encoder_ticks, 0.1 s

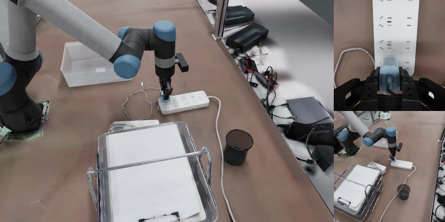R joints -195 -67 106 -130 -90 -20, 585 -19 75, 0 0 -100, 9 -100 0, 26. Camera 453 -783 776, 13 68 -72, 98 -18 0
-171,1288,3257,574,1022,1816,26

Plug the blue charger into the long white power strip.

-171,1296,3261,565,1021,1816,0
